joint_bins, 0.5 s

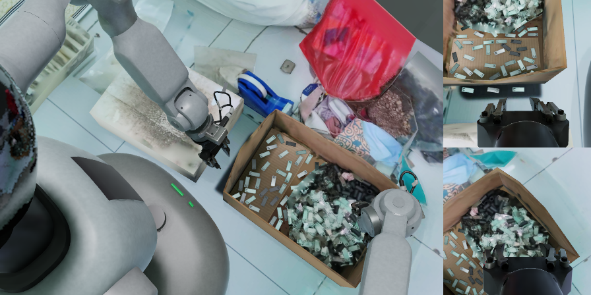R joints -9 36 -41 81 143 -34 66, 481 -345 203, 7 -3 -100, -43 -90 0, 69. L joints -13 -63 104 -90 -73 20 -6, 351 33 99, 10 -33 -94, -96 -27 0, 43. Camera 140 -198 1355, 18 20 -96, 75 -66 0

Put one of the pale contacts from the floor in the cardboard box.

128 128 128 128 128 128 128 185 162 97 126 185 130 113 138 116
